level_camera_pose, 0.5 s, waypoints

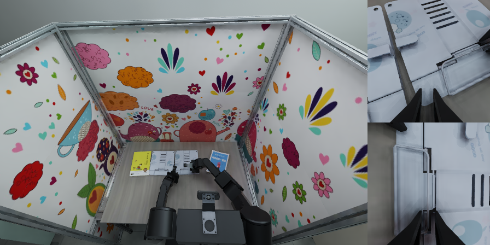R 21 1232 612, -39 90 20, -1 -22 98, 17. L -106 1238 576, 30 63 72, 92 2 -40, 15. Camera 1254, -2 73 68, 100 3 0
R505808403461590520499478598017 L474809394530563572592502460015

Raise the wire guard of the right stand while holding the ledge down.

R505808403461590520500478598004 L474812393530564571592501460016
